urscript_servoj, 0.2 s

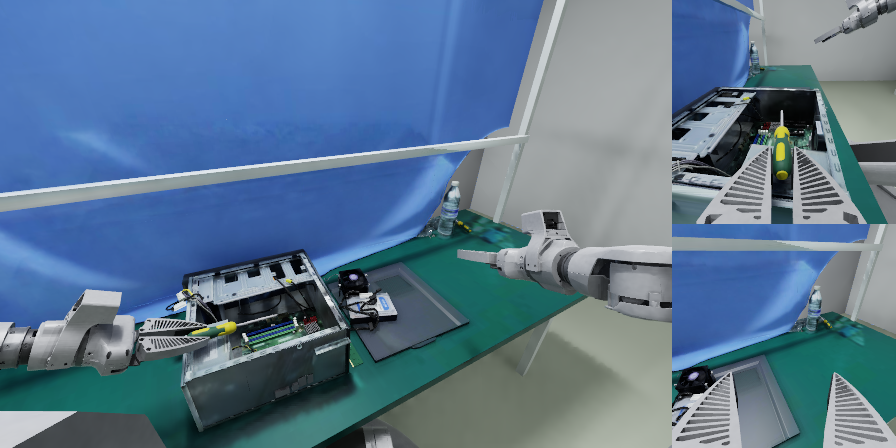R joints -93 -28 28 -141 63 -74 -24, 317 -349 287, 88 2 -47, 1 -100 -2, 119. L joints 133 67 -29 -95 -47 -8 -60, 160 307 191, 46 -77 -45, -86 -50 -3, 26. Base. Camera -241 24 655, 89 0 -45, -1 -100 0
servoj([-1.6267, -0.4934, 0.4877, -2.4581, 1.0968, -1.2852, -0.4200]) # right
rq_move(2) # right
servoj([2.3139, 1.1769, -0.5134, -1.6658, -0.8245, -0.1379, -1.0389]) # left
rq_move(199) # left
set_base([0.000, 0.000, 0.0000])

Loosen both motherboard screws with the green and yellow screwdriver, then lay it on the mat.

rq_move(3) # right
servoj([2.4348, 1.1755, -0.7235, -1.8086, -0.7666, -0.0263, -1.0042]) # left
rq_move(255) # left
set_base([0.000, 0.000, 0.0005])
